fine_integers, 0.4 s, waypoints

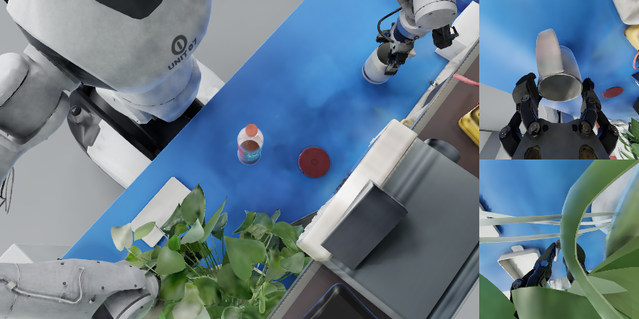R 364 -355 56, 19 15 -97, 98 -12 17, 13. L 399 453 114, -1 0 -100, 67 -74 -1, 81. Camera 432 -190 1050, -15 18 -97, 76 65 0
36438,-35484,5553,23028,20797,3840,1317,39878,45328,11439,-29282,-11223,97,8067

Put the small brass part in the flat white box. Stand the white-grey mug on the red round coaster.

34271,-37266,5601,23423,20928,3010,0,40308,40699,11460,-31061,-4571,21,6040
